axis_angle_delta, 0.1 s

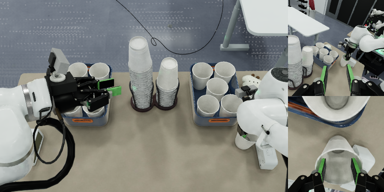R 457 -390 102, -1 -1 -100, 32 -95 1, 57. L 427 85 455, 41 -87 -26, -81 -48 33, 44. Camera 0 -4 1058, 55 1 -83, 0 -100 -2

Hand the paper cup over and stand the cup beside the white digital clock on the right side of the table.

right position: 0.1 0.0 -0.2; rotation: -0.13 0.99 -0.04 0.3; gripper: 4.4
left position: 0.0 0.0 0.0; gripper: 4.4
